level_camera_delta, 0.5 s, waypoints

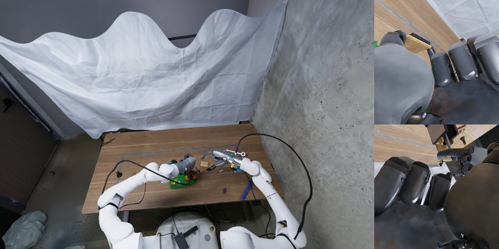R 92 979 536, -65 73 -22, 31 -1 -95, 71, tips -80 -126 220, -80 -211 221, -31 -144 124, -10 -148 121, 4 -149 111. L -42 1036 609, -22 48 85, 97 0 25, 43, tips -55 135 228, -53 190 229, -23 143 133, -4 147 129, 11 154 118. Camera 1311, -2 75 67, 100 3 0

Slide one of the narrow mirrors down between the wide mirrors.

R500500500500500500501t500499500i500500500m500500500r500500500l500500500 L499501504501500500457t500500500i500500500m500500500l500500500
